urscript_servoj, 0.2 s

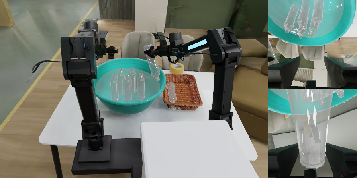R joints 18 108 71 14 -27 3, 487 -10 358, 63 69 -35, -65 72 24, 49. L joints 3 82 67 -31 19 11, 400 218 380, 66 -29 -69, 31 95 -10, 55. Camera -466 128 847, 78 -5 -62, -5 -100 1
servoj([0.3118, 1.8810, 1.2388, 0.2427, -0.4753, 0.0464]) # right
rq_move(109) # right
servoj([0.0579, 1.4347, 1.1726, -0.5431, 0.3275, 0.1923]) # left
rq_move(91) # left

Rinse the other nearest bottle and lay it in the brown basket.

servoj([0.2780, 1.8739, 1.2708, 0.1002, -0.4200, 0.0299]) # right
rq_move(232) # right
servoj([-0.0066, 1.4648, 1.1836, -0.4993, 0.2776, 0.1440]) # left
rq_move(89) # left
